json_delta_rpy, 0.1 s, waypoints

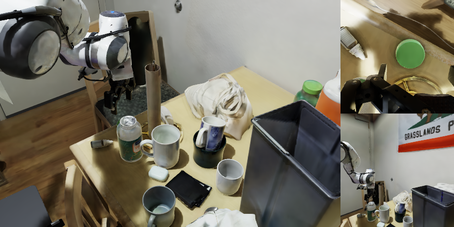R 559 366 96, -1 2 -100, 89 46 0, 84. Camera 208 -417 782, 44 62 -65, 81 -58 0

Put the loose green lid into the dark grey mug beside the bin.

{"arm": {"position": {"x": 1.8, "y": -0.7, "z": -17.4}, "rotation": {"roll": -1.3, "pitch": -0.7, "yaw": 2.6}}}
